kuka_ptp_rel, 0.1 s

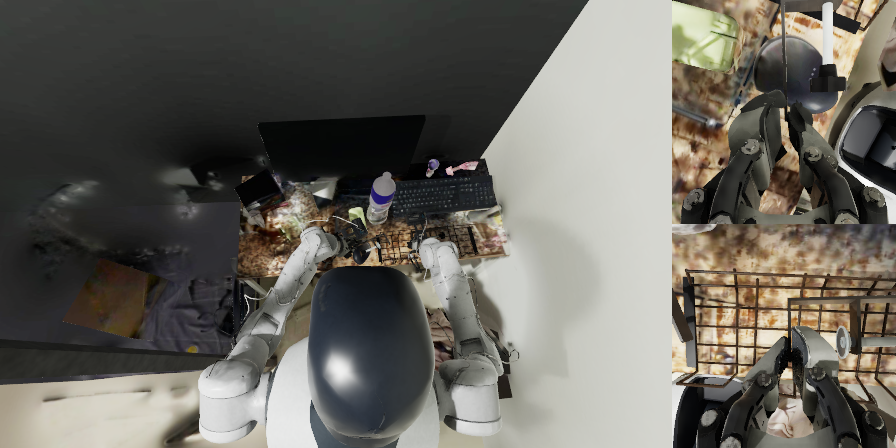R joints -69 -60 74 -94 -61 8 67, 496 -274 80, 52 9 -85, 16 -99 0, 3. L joints 55 -89 -58 -74 71 -35 -61, 470 -33 82, 24 -52 -82, -91 -42 0, 2. Camera 63 23 1266, 39 0 -92, -1 -100 -1

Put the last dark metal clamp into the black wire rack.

R: PTP_REL {A1 0.12, A2 1.72, A3 2.08, A4 2.12, A5 1.64, A6 -2.18, A7 -0.81}
R: GRIP(0.0)
L: PTP_REL {A1 -3.24, A2 -3.51, A3 1.36, A4 6.07, A5 1.49, A6 0.38, A7 2.10}
L: GRIP(0.0)
